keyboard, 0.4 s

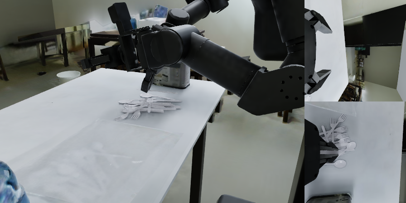R -23 331 976, -32 94 11, 33 0 94, 13. L -172 191 802, -78 30 56, 58 -1 81, 107. Camera 392, 0 37 93, 100 0 0

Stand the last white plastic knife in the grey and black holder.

R> d16 r10 s4 x13
